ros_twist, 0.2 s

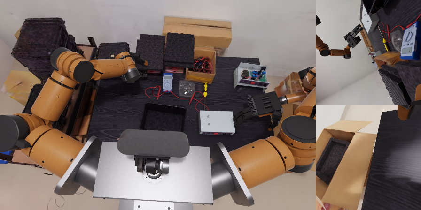R 272 -598 115, -42 -34 -84, -48 -71 52, 150, tips -94 -46 167, -184 -206 115, -158 -228 112, -37 -90 44, -18 -109 36. L 608 109 160, 19 -97 -17, -29 11 -95, 65, tips -98 71 152, -113 137 154, -89 156 152, -37 90 42, -18 109 35. Camera -141 -19 1194, 42 3 -91, 5 -100 -1

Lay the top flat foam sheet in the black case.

right_twist: {linear: {x: 0.000, y: 0.000, z: 0.000}, angular: {x: 0.00, y: 0.00, z: 0.00}}
right_gripper: {position: 0.150}
right_thumb: {thumb_x: 0.000, thumb_y: 0.000, thumb_z: 0.000}
right_index: {index_x: 0.000, index_y: 0.000, index_z: 0.000}
right_middle: {middle_x: 0.000, middle_y: 0.000, middle_z: 0.000}
right_ring: {ring_x: 0.000, ring_y: 0.000, ring_z: 0.000}
right_little: {little_x: 0.000, little_y: 0.000, little_z: 0.000}
left_twist: {linear: {x: 0.059, y: -0.008, z: 0.001}, angular: {x: 0.00, y: 0.00, z: 0.00}}
left_gripper: {position: 0.064}
left_thumb: {thumb_x: 0.000, thumb_y: 0.000, thumb_z: 0.000}
left_index: {index_x: 0.000, index_y: 0.000, index_z: 0.000}
left_middle: {middle_x: 0.000, middle_y: 0.000, middle_z: 0.000}
left_ring: {ring_x: 0.000, ring_y: 0.000, ring_z: 0.000}
left_little: {little_x: 0.000, little_y: 0.000, little_z: 0.000}
